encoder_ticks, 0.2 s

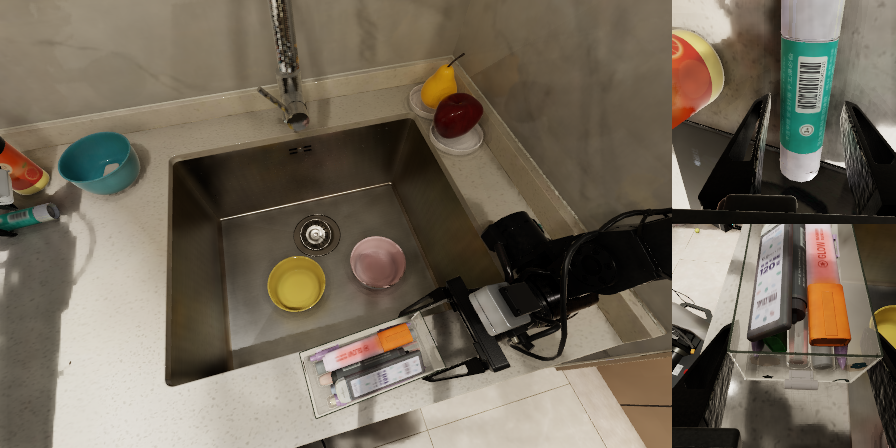R joints 19 115 -67 16 61 -92, 286 -72 28, -29 89 -35, 95 31 0, 70. L joints 34 125 -119 41 -28 97, 470 552 22, 34 -6 -94, -90 -30 -31, 40. Camera 228 33 429, 50 0 -87, 0 -100 0
2259,3359,1283,2226,2747,997,70,2435,3471,691,2519,1731,3155,40

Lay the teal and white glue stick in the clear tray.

2259,3359,1283,2226,2747,997,63,2431,3474,694,2510,1736,3146,34
